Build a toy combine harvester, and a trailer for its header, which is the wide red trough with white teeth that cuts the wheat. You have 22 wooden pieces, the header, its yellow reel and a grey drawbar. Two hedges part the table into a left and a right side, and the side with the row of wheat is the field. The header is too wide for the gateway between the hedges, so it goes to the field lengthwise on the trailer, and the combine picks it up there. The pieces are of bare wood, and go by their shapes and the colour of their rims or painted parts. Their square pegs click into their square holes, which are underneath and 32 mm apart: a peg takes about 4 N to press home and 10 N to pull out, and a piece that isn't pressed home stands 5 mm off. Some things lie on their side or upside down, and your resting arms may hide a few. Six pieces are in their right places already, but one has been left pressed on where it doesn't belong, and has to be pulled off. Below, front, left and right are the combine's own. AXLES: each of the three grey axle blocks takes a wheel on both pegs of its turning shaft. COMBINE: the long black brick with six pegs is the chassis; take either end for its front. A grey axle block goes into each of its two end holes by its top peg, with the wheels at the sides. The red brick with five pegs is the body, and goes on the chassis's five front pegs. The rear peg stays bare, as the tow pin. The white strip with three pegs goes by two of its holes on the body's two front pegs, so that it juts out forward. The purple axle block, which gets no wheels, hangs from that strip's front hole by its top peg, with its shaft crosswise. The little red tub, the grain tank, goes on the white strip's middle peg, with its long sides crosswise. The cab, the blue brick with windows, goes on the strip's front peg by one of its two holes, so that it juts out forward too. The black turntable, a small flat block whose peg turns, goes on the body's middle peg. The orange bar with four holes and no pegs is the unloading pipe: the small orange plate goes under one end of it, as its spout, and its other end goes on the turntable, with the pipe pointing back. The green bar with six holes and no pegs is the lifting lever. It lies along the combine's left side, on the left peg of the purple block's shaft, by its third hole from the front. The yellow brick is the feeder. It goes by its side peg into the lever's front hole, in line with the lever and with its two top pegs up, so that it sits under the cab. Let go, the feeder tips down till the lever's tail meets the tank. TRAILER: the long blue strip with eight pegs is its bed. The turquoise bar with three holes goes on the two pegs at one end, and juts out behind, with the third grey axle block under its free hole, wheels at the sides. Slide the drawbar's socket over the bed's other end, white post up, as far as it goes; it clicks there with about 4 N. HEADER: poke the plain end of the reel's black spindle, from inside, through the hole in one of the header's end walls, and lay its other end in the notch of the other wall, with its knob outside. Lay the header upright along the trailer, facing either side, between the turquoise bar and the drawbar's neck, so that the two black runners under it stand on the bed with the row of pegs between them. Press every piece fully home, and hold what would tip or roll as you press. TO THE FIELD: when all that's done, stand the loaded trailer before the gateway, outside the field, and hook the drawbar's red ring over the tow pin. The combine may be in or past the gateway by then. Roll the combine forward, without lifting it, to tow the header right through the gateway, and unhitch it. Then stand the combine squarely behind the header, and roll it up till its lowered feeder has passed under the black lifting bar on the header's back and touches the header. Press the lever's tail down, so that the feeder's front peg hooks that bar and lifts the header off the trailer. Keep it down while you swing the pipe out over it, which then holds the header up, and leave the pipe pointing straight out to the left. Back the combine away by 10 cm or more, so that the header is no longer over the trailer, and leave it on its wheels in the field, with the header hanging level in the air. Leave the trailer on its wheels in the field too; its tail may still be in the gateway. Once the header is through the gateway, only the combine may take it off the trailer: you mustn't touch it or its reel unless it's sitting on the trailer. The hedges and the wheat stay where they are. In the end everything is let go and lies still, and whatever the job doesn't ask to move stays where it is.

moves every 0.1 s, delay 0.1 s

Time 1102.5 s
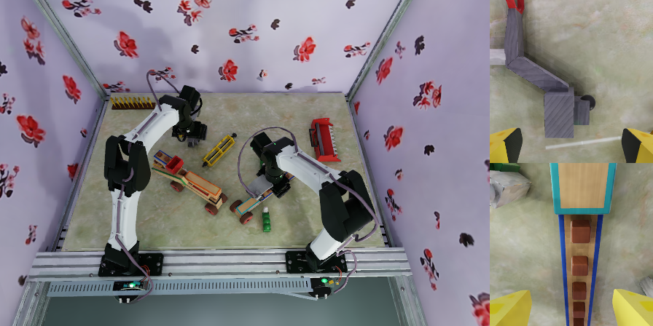C561 R527713346505600501436503577057 L451712399503597524599500488071

R494501504502499503500
R494500504502499503500
R494500504502500503500
R494500504501500503500
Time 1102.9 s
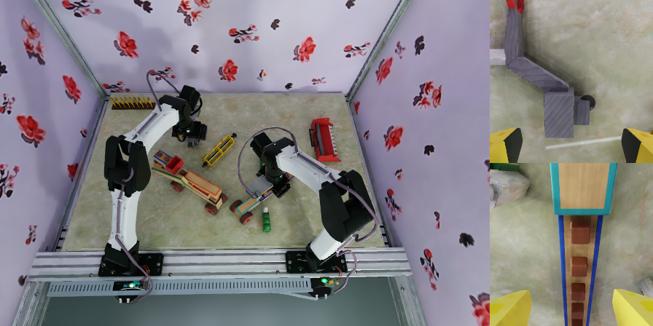C561 R527713346505600501436502577057 L451712399503597524599500488071

R495500503
R495500503
R495500504
R495500504
R495500504
R495500504
R495500504 L501508502
R495500504 L501516503
R496500503 L501522504
R498500502 L500527503
R498499502 L499528500
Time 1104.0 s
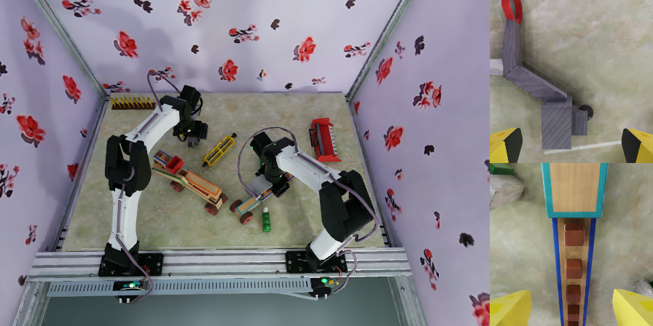C561 R526713346503600502436501577057 L452713401504596526599500488071

L498525497497500501500
L497522496497500501500
L497520496497500501500
L497521496497500501500
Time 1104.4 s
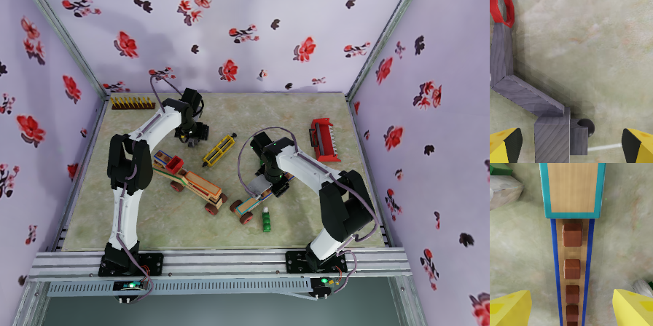C561 R526713346503600502436500577057 L452717403504596527599499488071

L496522495496500501500
L496523494496500501500
L496523494496500501500
L496520494496500501500
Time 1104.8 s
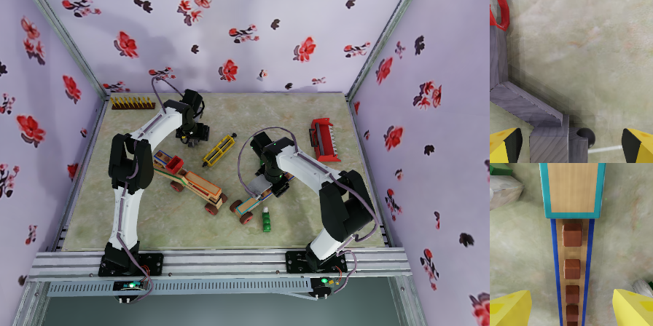C561 R526713346503600502436500577057 L453720403504596527599499488071

L496517494496500501500
L496515493496500501500
L495514493497500501500
L496513493497500501500
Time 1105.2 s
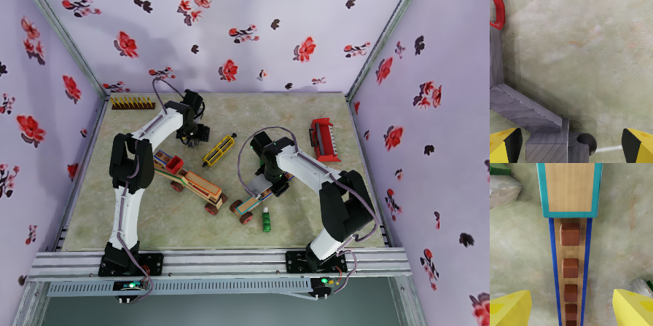C561 R526713347502600502436500577057 L453721404504596527599499488071

L495513493496500501500
L495512493496500501500
L495511493496500501500
L496511493496500501500
L496511493496500501500
L496512493496500501500
L496511493496500501500
L496511493496500501500
L495511493496500501500
L495511493496500501500
L496511493496500501500
L494516490495501502500
L492519487494501502500
L491521486493501503500
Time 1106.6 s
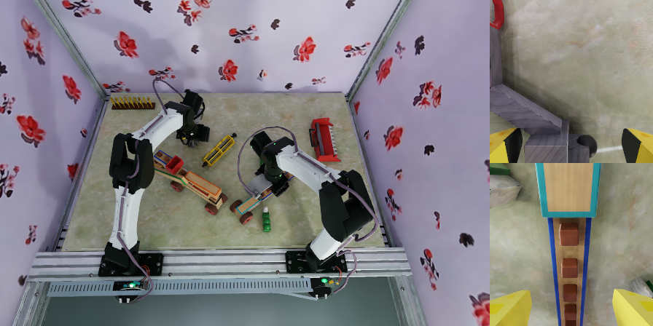C561 R526713347502600502436500577057 L453721403504596527599499488071

L492520486493501502500
L493517489495501502500
L493516489495501502500
L497510493497501501500
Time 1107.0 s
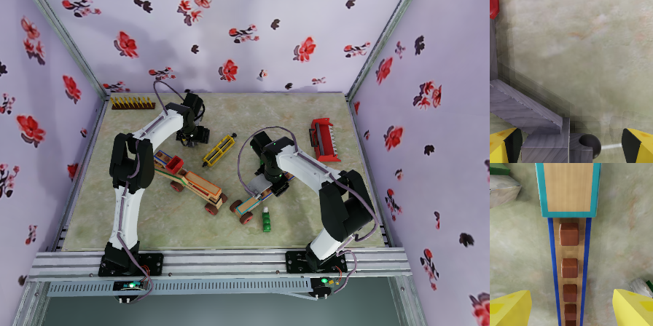C561 R526713347502600502436500577057 L452723402503597525599500488071

L499502498499500500500
L499502499
L498502499
L498502499
L498502499
L498502499
L498502499
L498502499
L499502498
L500502498
L500502498
L499502498
L499502498
L500502498
L500502498499501500460
L500502498499501500460
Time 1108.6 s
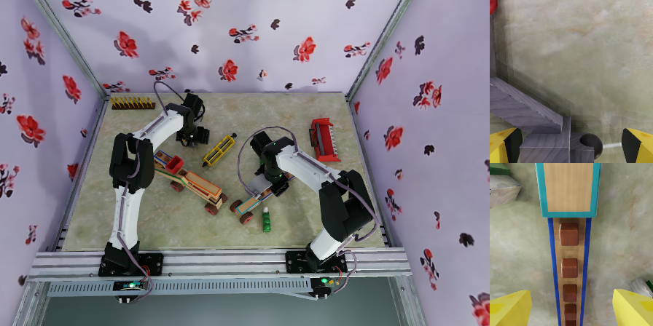C561 R526713347502600502436500577057 L452723402503597525599500488062

L499502498499501500460
L500502498499501500460
L500502498499501500460
L500502498499501500460
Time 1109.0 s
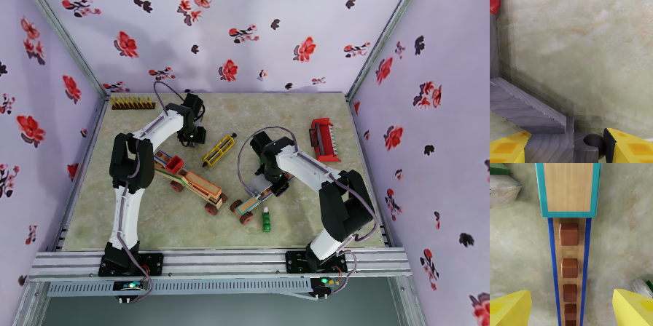C561 R526713347502600502436500577057 L452723402503597525599500488045

L500502498
L500502498
L500502498
L500502498
L500502498
L500502498
L500502498
L500502498
L500502498
L500502499
L499502499
L499502499
L499502499
L499494499
L499486499
L499478496499496500490
L499471495499491500490
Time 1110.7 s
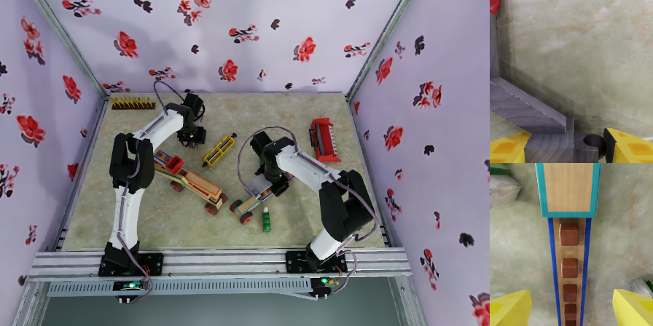C561 R526713347502600502436500577057 L452723402503597524599500487045

L499475491498483500490
L498479488498476499490
L497484485498472500490
L498485483498470500490
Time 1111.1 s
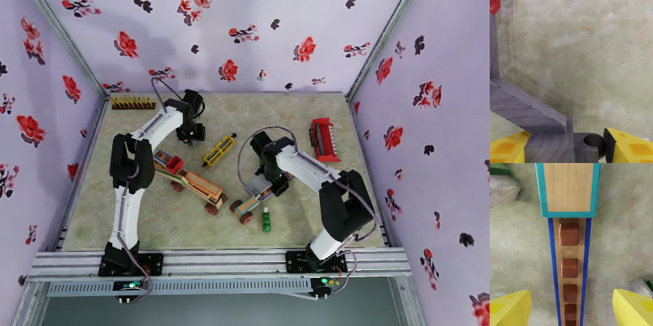C561 R526713347502600502436500577057 L452719401501598522600499500045

L498485484500468501490
L496485484501467501490
L495485484502466502490
L493485483502466502490
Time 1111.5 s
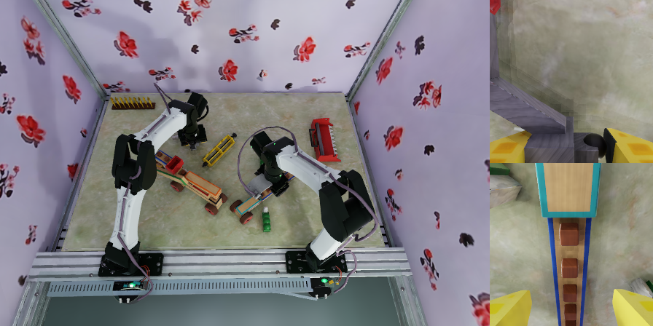C561 R526713347502600502436500577057 L453720397495598518595499530045

L492486481502466503490
L491485480503466503490
L491485481504467504490
L491483482504470504490
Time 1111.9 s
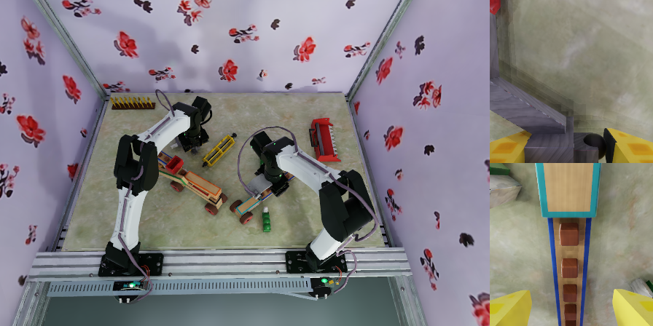C561 R526713347502600502436500577057 L453722393489598515584501554045

L492481485505475503490
L491482486504479503490
L490484487504481503490
L491486487504482503490
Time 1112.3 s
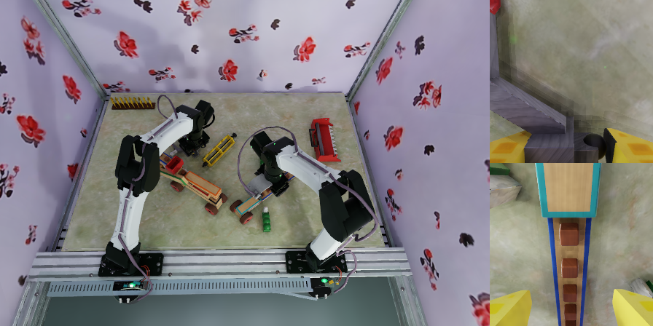C561 R526713347502600502436500577057 L453723391484598514571502570045

L492487487504485503490
L493486489503489503490
L494485492503492502490
L495484493503494501490
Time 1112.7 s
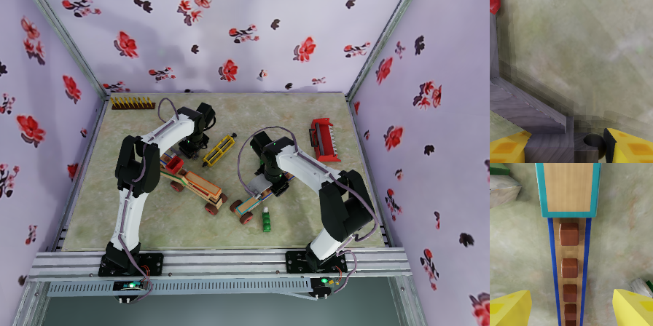C561 R526713347502600502436500577057 L452723389481597513563502578045

L495484493502495501490
L495484493502496501490
L495484494502496501490
L496484494502496501490
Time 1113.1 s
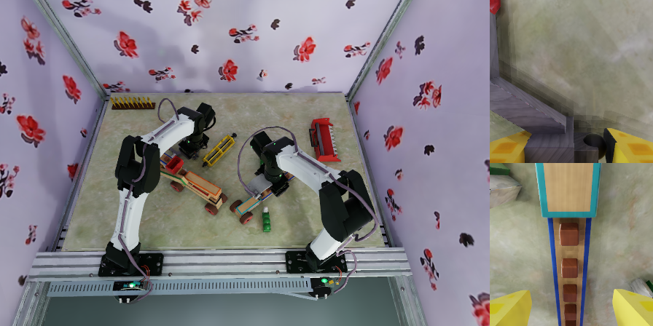C561 R526713347502600502436500577057 L451723389481597513562502578045

L496484494502496501490
L496484494502497501490
L496484494502497501490
L496484494502497501490
L496484494502497501490
L496484494502497501490
L496488494502497502490
L496491495502498502490
L497493496502499502490
